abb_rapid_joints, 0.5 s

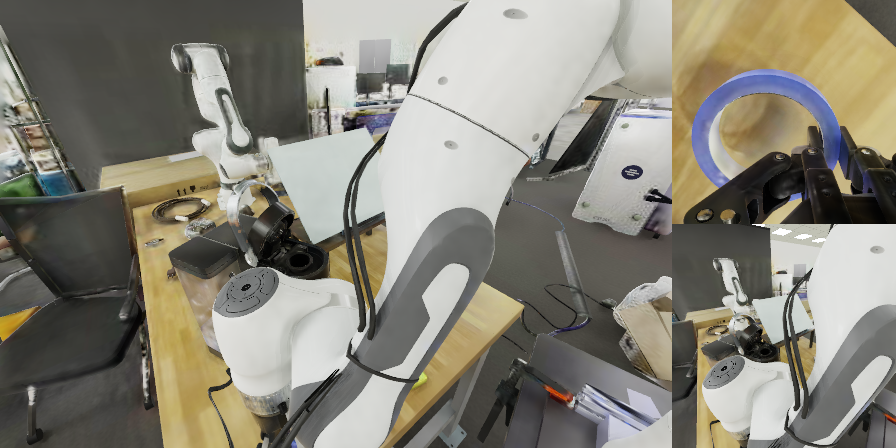R joints 12 30 20 -125 -24 152 23, 458 307 72, 0 0 -100, -44 90 0, 17. Camera 243 395 617, 59 -63 -51, -74 -67 -3
MoveAbsJ [11.7,30.3,20.1,-124.9,-23.7,151.8,23.0], vmax, fine, tool0;
g_MoveTo 16.9;

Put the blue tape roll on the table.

MoveAbsJ [1.8,22.1,21.3,-140.1,-25.5,159.9,7.5], vmax, fine, tool0;
g_MoveTo 0.0;
